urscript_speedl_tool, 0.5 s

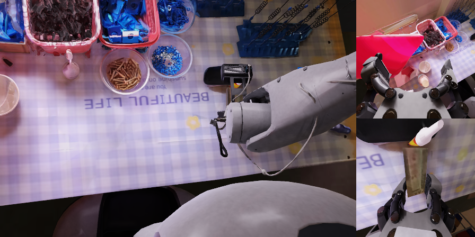R 362 825 170, 24 93 26, 97 -25 -1, 43. L -249 498 204, 29 57 77, 93 2 -36, 121. Camera 846, 25 95 18, 97 -25 0

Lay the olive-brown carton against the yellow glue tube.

speedl(in_tool([0.010, 0.000, 0.004, 0.00, 0.00, 0.00]), a=5) # right
rq_move(255) # right
speedl(in_tool([0.000, 0.000, 0.000, 0.00, 0.00, 0.00]), a=5) # left
rq_move(0) # left
